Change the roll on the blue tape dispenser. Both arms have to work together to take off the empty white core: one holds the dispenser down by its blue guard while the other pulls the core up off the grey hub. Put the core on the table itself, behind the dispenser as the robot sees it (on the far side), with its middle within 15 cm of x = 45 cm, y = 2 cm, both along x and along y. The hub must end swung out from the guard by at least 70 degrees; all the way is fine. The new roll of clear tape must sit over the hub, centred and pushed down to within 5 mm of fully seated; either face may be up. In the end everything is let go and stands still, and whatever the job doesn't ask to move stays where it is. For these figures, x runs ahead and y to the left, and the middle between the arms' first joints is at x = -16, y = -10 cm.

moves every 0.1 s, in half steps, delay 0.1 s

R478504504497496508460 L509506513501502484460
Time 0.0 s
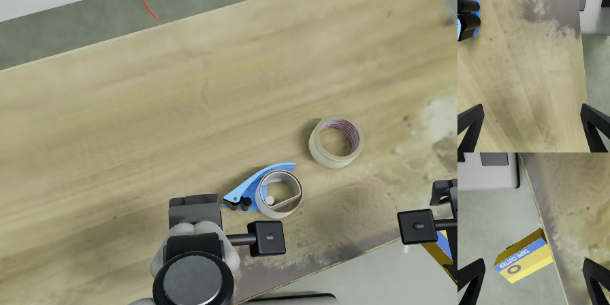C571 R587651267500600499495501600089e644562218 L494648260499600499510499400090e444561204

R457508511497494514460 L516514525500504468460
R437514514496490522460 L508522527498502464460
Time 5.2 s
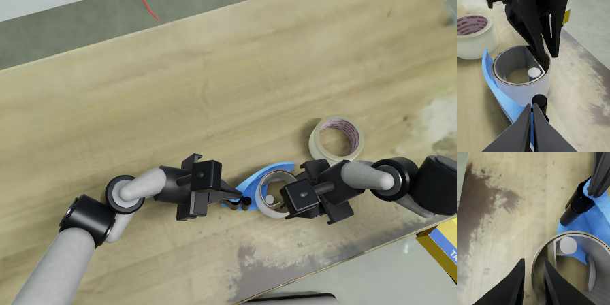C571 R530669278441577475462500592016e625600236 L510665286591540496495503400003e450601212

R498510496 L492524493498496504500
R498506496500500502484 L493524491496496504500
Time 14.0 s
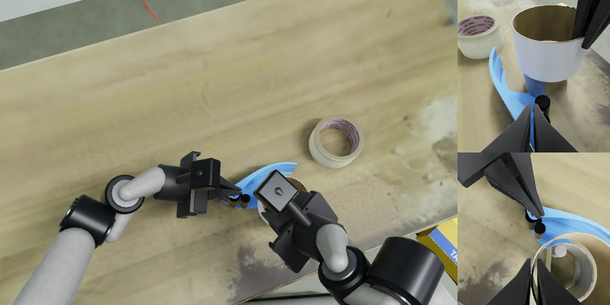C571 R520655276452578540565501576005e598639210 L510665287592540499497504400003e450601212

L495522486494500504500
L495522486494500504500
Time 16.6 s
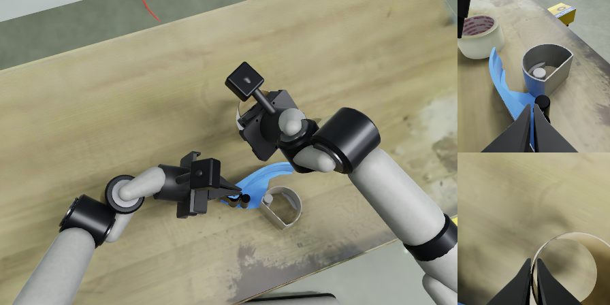C571 R510661319453578541566500575005e587621240 L510665287592540499497504400003e450601212

R494536496 L495522486494500504500
R496532496 L495522486494500504500
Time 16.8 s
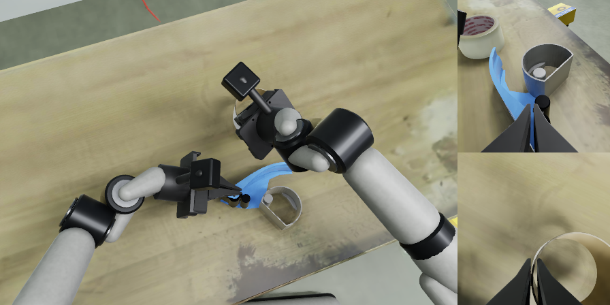C571 R510664320453578542566500575005e587621240 L510665287592540499497504400003e450601212

R496524494 L495522486494500504500
R494522494 L495522486494500504500
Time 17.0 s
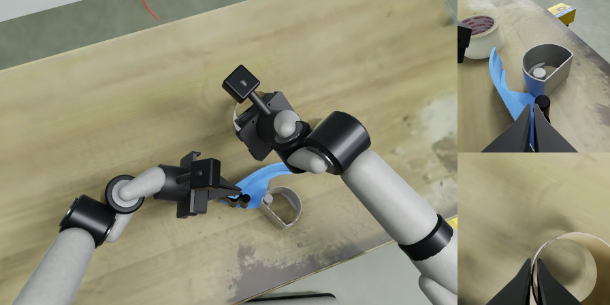C571 R510665320453578541566500575005e587621240 L510665287592540499497504400003e450601212

R494520496 L495522486494500504500
R496520494 L495522486494500504500
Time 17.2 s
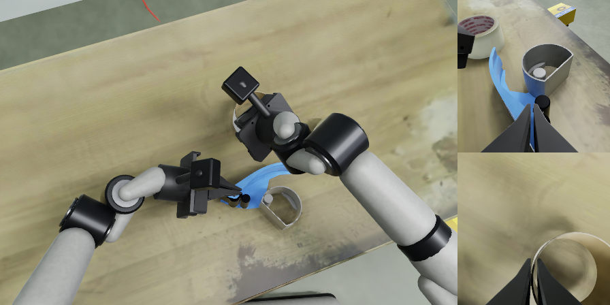C571 R510667320453578541566500575005e586621239 L510665287592540499497504400003e450601212

R495518492 L495522486494500504500
R494518494 L495522486494500504500
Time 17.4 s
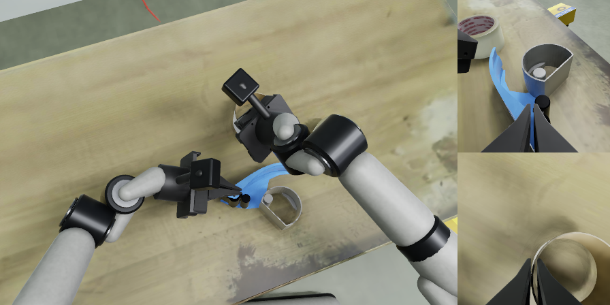C571 R510668320453578542566500575005e586622239 L510665287592540499497504400003e450601212

R496516494 L495522486494500504500
R495514492 L495522486494500504500
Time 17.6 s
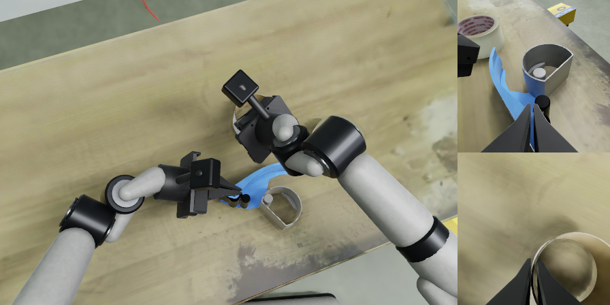C571 R510668320453578541566500575005e586622239 L510665287592540499497504400003e450601212

R494514494 L495522486494500504500
R496514494498496500514 L495522486494500504500
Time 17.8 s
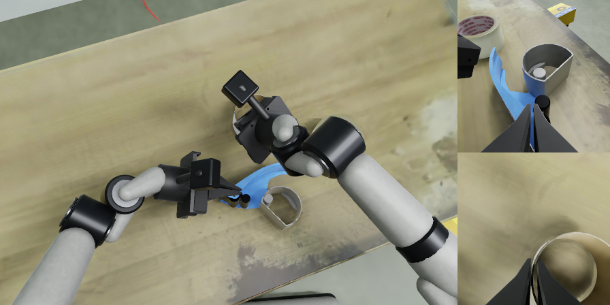C571 R510669320453578541566500575006e586622239 L510665287592540499497504400003e450601212

R496510494498496500513 L495522486494500504500
R496506494500498500511 L495522486494500504500
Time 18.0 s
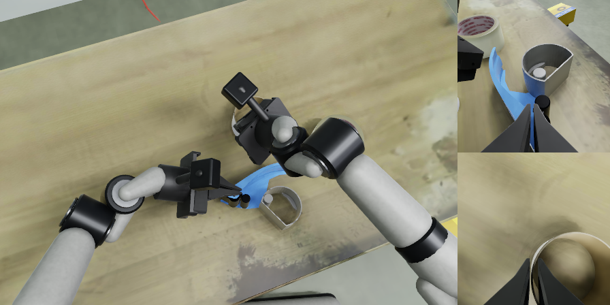C571 R509670319453579540566501575017e586622239 L510665287592540499497504400003e450601212

R496506496 L495522486496500504500
R498506496 L495522486494500504500
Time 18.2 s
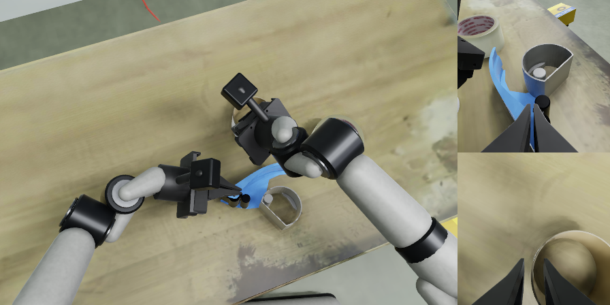C571 R509670319453578540566501575018e586622239 L510665287592540499497504400003e450601212

R498502498 L495522486494500504500
L495522486494500504500
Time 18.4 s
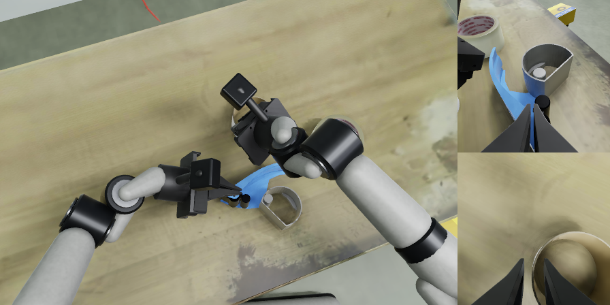C571 R509670319453578540565500576018e586622239 L510665287592540499497504400003e450601212

L495522486494500504500
L495522486494500504500
L495522486494500504500
L495522486494500504500
L495522486494500504500
L495522486494500504500
L495522486494500504500
L495522486494500504500
R502480502 L495522486494500504500
R504458504 L495522486494500504500
R510440503500500500510 L495522486494500504500
